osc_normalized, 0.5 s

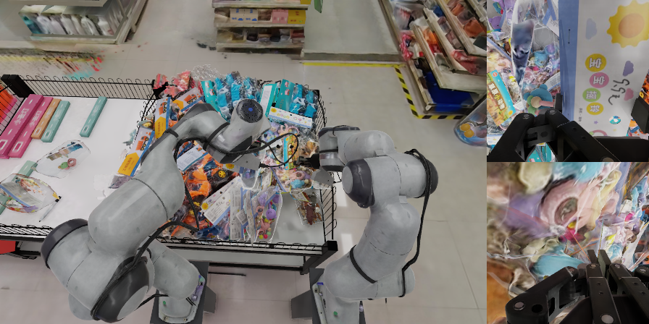R 551 -173 204, 31 61 -73, -12 79 61, 7. L 416 100 518, 29 12 -95, 15 97 17, 71. Camera -129 46 1343, 51 3 -86, 5 -100 -1

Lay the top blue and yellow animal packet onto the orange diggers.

[-0.005, 0.001, 0.103, 0.212, -0.006, 0.053, 1.00, 0.271, 0.354, 0.101, -0.005, 0.013, 0.005, 0.28]
